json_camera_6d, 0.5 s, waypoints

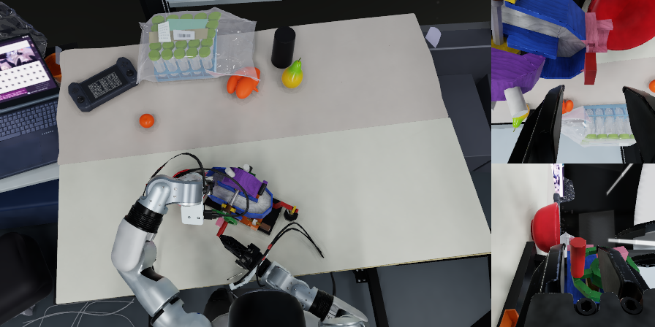R -54 190 934, -81 -55 21, 0 -35 -94, 25. L -109 42 896, 3 -7 100, -100 -7 3, 43. Camera 1021, -1 -36 -93
{"right": {"position": [-0.054, 0.190, 0.934], "rotation": [-0.589, 0.758, -0.280, -0.002, -0.348, -0.937], "gripper": 0.025}, "left": {"position": [-0.109, 0.042, 0.896], "rotation": [-0.064, 0.995, 0.072, -0.997, -0.067, 0.029], "gripper": 0.043}}

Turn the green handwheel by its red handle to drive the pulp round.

{"right": {"position": [-0.064, 0.185, 0.937], "rotation": [-0.590, 0.756, -0.283, -0.003, -0.353, -0.935], "gripper": 0.021}, "left": {"position": [-0.109, 0.042, 0.896], "rotation": [-0.065, 0.995, 0.071, -0.997, -0.067, 0.029], "gripper": 0.044}}
